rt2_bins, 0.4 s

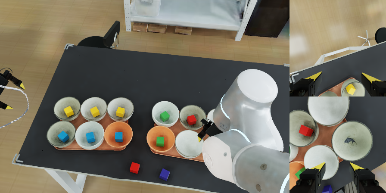R 484 -193 117, 9 11 -99, -58 -80 -14, 47. L 562 553 174, 25 -7 -97, 93 -25 26, 84. Camera 89 -15 940, 57 7 -82, 13 -99 0

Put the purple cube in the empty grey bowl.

0 76 200 120 111 142 171 109 128 128 128 128 128 128 1
